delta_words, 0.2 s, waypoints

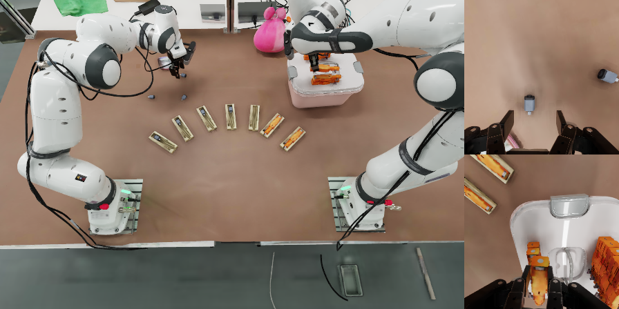R 356 805 733, 43 90 -3, 3 2 100, 24. L -270 1010 875, -1 100 -2, -26 -2 -96, 62. Camera 1052, 0 93 38, 100 0 0

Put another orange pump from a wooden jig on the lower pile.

R right 27 down 8 near 16 tipaway 1 ccw 8 close 24 L right 12 down 17 away 9 tipaway 1 ccw 1 open 1
